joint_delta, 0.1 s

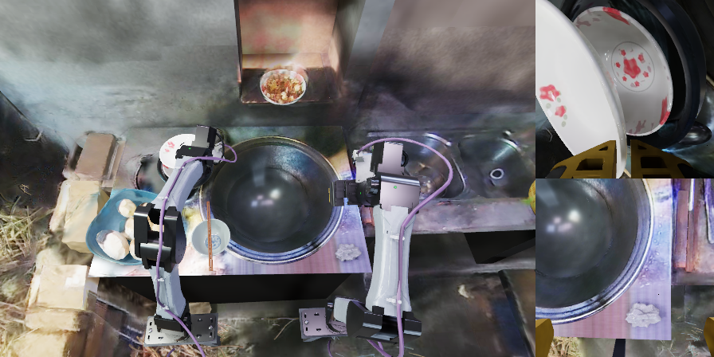R joints -12 77 97 -83 -6 -10, 275 -269 470, 45 1 -89, 0 -100 -2, 92. L joints -11 116 100 -47 -28 54, 492 210 316, 48 38 -79, -70 -39 -60, 5. Camera -86 -16 1157, 52 -3 -85, -5 -100 1

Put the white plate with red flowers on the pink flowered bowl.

R500500500500500500501 L502474506518488497495
